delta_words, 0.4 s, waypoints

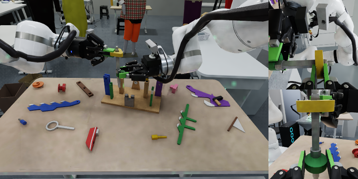R -49 326 542, -96 0 -28, -28 -3 96, 40. L -83 237 539, 97 1 -24, 1 -100 -1, 14. Camera 557, 1 61 80, 100 -2 0

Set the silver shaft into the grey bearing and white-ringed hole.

R right 0 tipaway 0 close 40 L down 13 away 1 tipaway 0 close 14
